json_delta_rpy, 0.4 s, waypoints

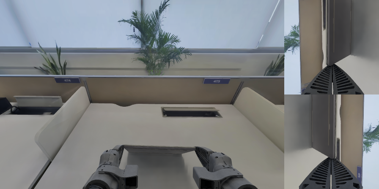R 359 -222 187, 86 4 -50, 50 -1 87, 0. L 365 121 188, 86 -6 -50, -51 1 -86, 0. Base. Camera 48 24 670, 85 1 -53, 1 -100 0

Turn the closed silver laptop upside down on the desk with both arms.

{"right": {"position": {"x": 0.3, "y": 8.2, "z": 7.0}, "rotation": {"roll": 0.7, "pitch": -0.5, "yaw": 1.3}}, "left": {"position": {"x": -1.8, "y": -7.2, "z": 4.0}, "rotation": {"roll": -0.3, "pitch": 0.1, "yaw": -0.7}}}
